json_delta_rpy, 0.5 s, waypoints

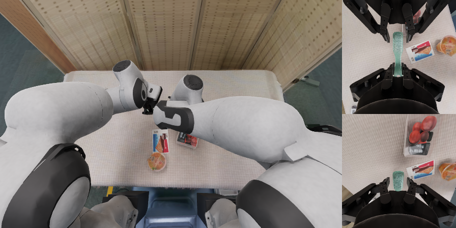R 460 11 125, 6 25 -97, -97 25 1, 53. L 483 100 129, -6 -24 -97, -96 26 0, 20. Camera 132 -14 878, 40 3 -92, 3 -100 -2

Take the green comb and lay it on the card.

{"right": {"position": {"x": 1.0, "y": 2.2, "z": -2.5}, "rotation": {"roll": -0.3, "pitch": 0.1, "yaw": 0.1}, "grip": 0.00}, "left": {"position": {"x": 0.2, "y": 0.4, "z": -0.1}, "rotation": {"roll": 0.0, "pitch": 0.0, "yaw": 0.1}, "grip": 0.00}}
